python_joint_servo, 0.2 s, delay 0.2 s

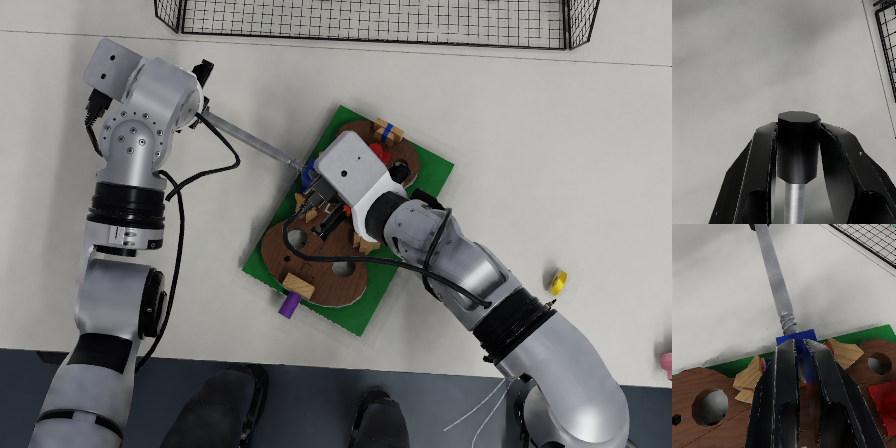R joints -74 -41 67 9 71 25 9, 360 33 97, 42 73 -54, 87 -50 0, 5. L joints -70 21 11 46 -88 19 87, 412 200 82, 31 17 -93, 93 -27 26, 22. Camera 144 -33 823, 22 5 -97, 21 -98 0
right.servo_j([-1.299, -0.715, 1.176, 0.153, 1.236, 0.434, 0.161])
right.gripper.move(0.005)
left.servo_j([-1.213, 0.373, 0.192, 0.794, -1.540, 0.332, 1.518])
left.gripper.move(0.022)

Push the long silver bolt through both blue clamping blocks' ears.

right.servo_j([-1.299, -0.713, 1.176, 0.153, 1.236, 0.433, 0.161])
left.servo_j([-1.191, 0.345, 0.191, 0.740, -1.540, 0.312, 1.546])
left.gripper.move(0.010)
